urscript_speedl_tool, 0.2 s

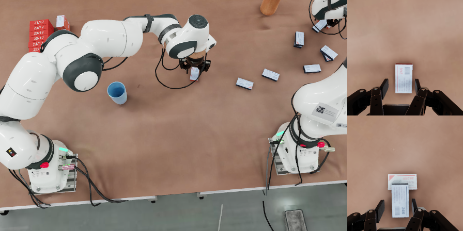R 735 1144 913, 17 97 15, 66 1 -75, 58. L 85 1152 637, 2 100 -3, 99 -2 -14, 59. Camera 1184, -1 94 34, 100 1 0

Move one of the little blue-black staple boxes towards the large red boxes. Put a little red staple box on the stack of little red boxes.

speedl(in_tool([-0.001, -0.001, -0.001, 0.00, 0.00, 0.00]), a=5) # right
rq_move(90) # right
speedl(in_tool([0.000, 0.000, 0.000, 0.01, 0.01, -0.01]), a=5) # left
rq_move(89) # left
